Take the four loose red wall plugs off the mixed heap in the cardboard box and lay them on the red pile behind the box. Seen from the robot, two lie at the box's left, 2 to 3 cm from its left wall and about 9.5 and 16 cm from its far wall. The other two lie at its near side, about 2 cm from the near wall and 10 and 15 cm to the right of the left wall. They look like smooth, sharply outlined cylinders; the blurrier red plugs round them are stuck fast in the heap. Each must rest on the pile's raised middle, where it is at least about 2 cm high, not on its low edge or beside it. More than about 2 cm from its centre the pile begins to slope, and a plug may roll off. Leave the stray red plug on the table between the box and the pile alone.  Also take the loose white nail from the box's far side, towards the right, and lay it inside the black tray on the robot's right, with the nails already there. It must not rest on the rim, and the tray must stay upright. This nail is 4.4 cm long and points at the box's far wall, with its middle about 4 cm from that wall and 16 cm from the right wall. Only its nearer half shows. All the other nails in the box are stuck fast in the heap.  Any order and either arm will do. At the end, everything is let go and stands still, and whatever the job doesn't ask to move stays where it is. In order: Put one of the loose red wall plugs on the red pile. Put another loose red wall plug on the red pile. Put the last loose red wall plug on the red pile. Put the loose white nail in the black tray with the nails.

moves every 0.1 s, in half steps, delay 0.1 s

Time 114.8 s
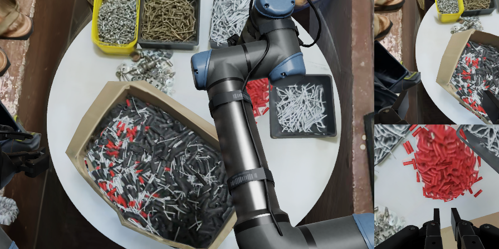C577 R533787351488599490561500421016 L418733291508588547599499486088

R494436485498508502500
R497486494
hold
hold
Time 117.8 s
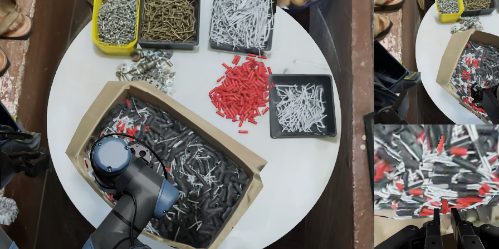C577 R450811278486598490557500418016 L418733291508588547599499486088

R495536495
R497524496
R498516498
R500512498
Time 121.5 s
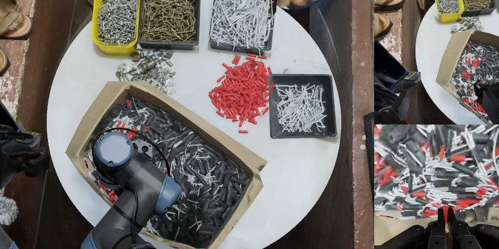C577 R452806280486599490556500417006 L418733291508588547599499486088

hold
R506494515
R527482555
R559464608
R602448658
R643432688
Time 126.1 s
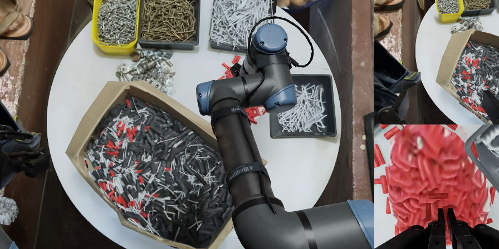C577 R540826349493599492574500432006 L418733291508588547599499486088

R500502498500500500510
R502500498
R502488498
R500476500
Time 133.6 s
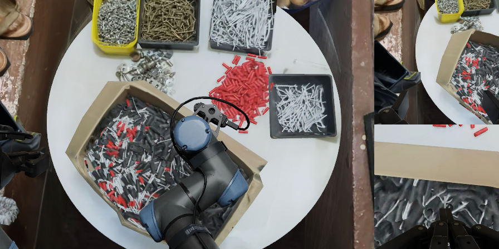C577 R505808303505599509588500452001 L418733291508588547599499486088

R496464499
R496466499
R498464498
R496466499
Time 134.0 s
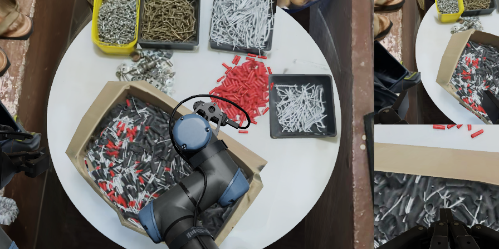C577 R505803302505599509588500452001 L418733291508588547599499486088

R496472499
R496472499
R498470498
R498464498
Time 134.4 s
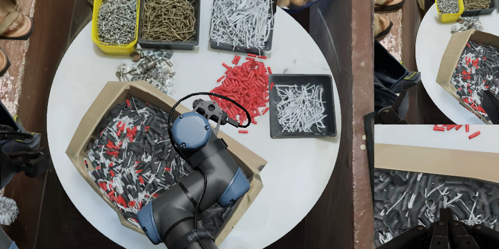C577 R505798302505599509588500452001 L418733291508588547599499486088

R496466499
R496466499
R496466499
R498472498
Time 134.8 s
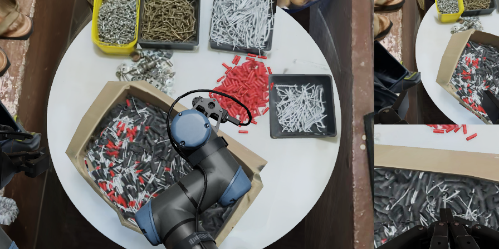C577 R504791301505599509588500452001 L418733291508588547599499486088

R498484500
R498494500
hold
hold
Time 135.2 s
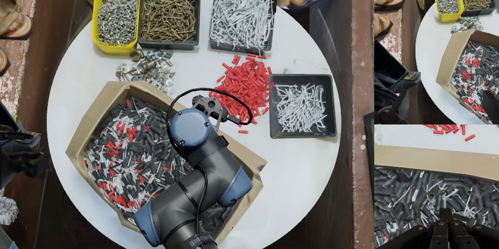C577 R504789301505599509588500452001 L418733291508588547599499486088

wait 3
R514500514
R554500548
R616500593
R676504626
R725508635
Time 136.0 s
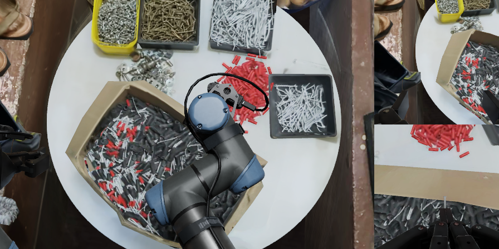C577 R517789312505599509588500452001 L418733291508588547599499486088

R756514622
R759518593
R726518562
R653514533
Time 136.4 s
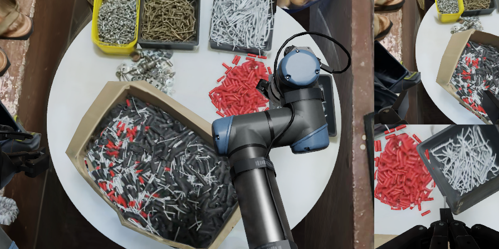C577 R561790332505599509587500452001 L418733291508588547599499486088

R571508513
R517506503
R500504500
R500504500
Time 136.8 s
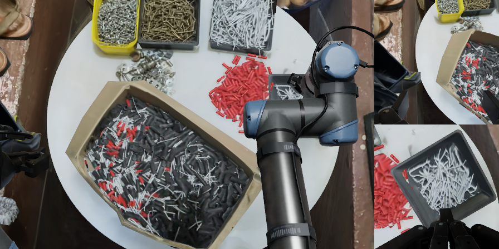C577 R575792335505599509588500452001 L418733291508588547599499486088

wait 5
R505518505498496500499
R513566516494482501499
R522622527488464502499
R531658528486454504499
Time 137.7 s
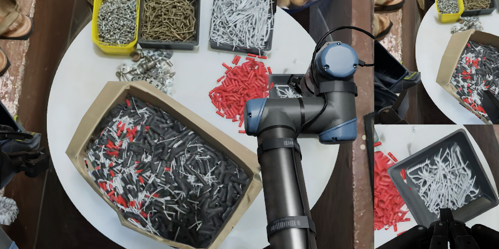C577 R576799337504600507591499458001 L418733291508588547599499486088

R531658519487454506499
R524614510491468505499
R511556504494484503499
R503512504
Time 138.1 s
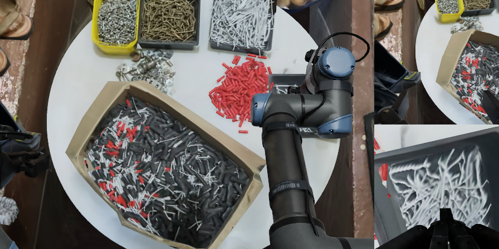C577 R581824340500600500598500481001 L418733291508588547599499486088

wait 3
R500510500
R500520500
R500520500
R500512500
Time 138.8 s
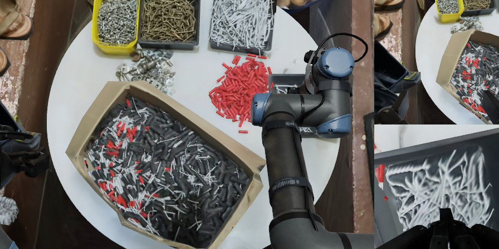C577 R581826340500600500598500482001 L418733291508588547599499486088

R500506500500500500515
R500504500500500500515
R500502498500500500515
hold
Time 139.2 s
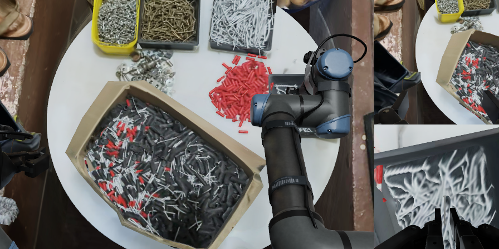C577 R581827340500600500598500482015 L418733291508588547599499486088

R500488498500500500513
R500476500500500500513
R500464500502500500540
R500462502502500500540
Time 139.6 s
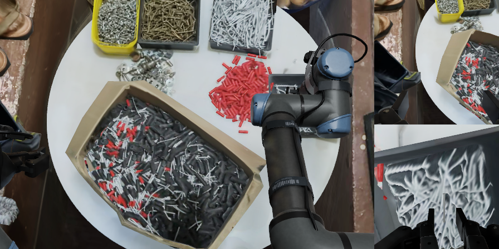C577 R581825340500600499598500482030 L418733291508588547599499486088

R500462502502500500540
R500464502500500500540
R500462502500500500534
R500468500500500500522
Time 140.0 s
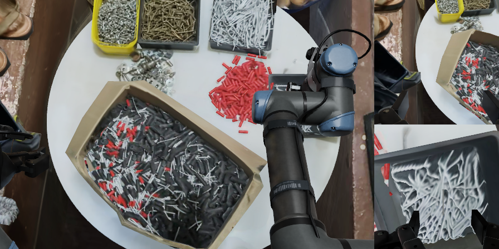C577 R581820340500600499598500482071 L418733291508588547599499486088

R500480500502500500511
R500490500
R500496500
hold
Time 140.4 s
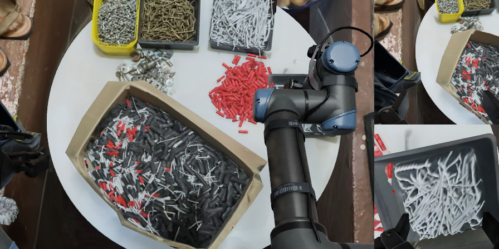C577 R581817340500600500598500482088 L418733291508588547599499486088

hold
R500496500
R500496500
hold
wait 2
